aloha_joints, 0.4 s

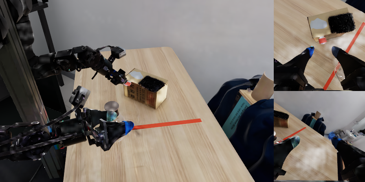R joints -34 30 14 116 0 14 6, 292 -202 260, 95 28 -14, 32 -83 47, 94. L joints -2 8 14 100 21 44 68, 315 144 142, 54 36 -76, 54 -84 -1, 54. Camera 270 -573 646, 12 77 -62, 99 -15 0
[-0.038, 0.134, 0.246, 1.746, 0.371, 0.770, 1.180, 0.57, -0.590, 0.522, 0.248, 2.017, 0.008, 0.248, 0.108, 1.00]

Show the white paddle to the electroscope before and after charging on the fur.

[-0.022, 0.141, 0.253, 1.772, 0.384, 0.770, 1.195, 0.59, -0.590, 0.522, 0.248, 2.017, 0.008, 0.248, 0.108, 1.00]
